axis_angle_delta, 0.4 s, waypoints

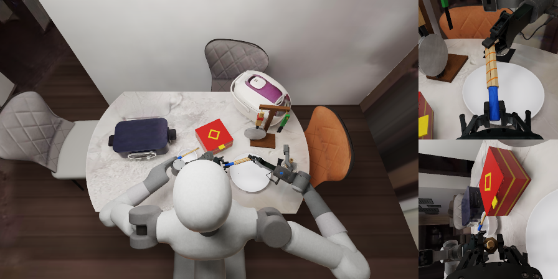R 353 -218 157, 58 77 -27, 0 -34 -94, 20. L 330 -92 120, 18 -95 -27, -98 -19 1, 14. Camera -95 -10 1202, 47 1 -88, 0 -100 -1

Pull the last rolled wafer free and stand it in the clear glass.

right position: 1.2 -6.2 2.3; rotation: -0.71 0.17 -0.68 0.2; gripper: 1.1
left position: -1.0 5.6 -1.9; rotation: 0.80 -0.16 0.58 0.3; gripper: 0.0
